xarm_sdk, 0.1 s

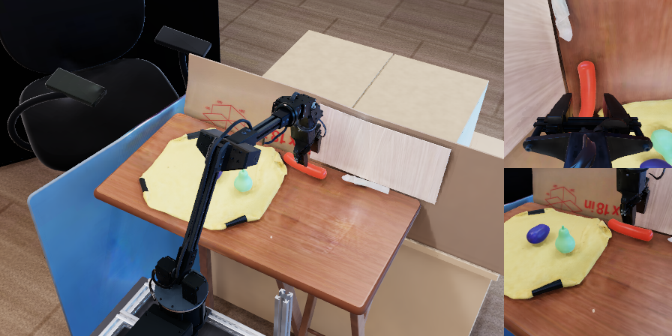R 434 -45 62, 17 -1 -98, -98 10 -17, 39. Camera -566 -474 987, 65 37 -67, 50 -87 0
arm.set_servo_cartesian([434.0, -45.5, 62.4, -170.0, 0.2, -95.8])
arm.set_gripper_position(630)

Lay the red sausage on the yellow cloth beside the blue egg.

arm.set_servo_cartesian([433.7, -45.7, 62.4, -170.1, 0.1, -95.8])
arm.set_gripper_position(626)
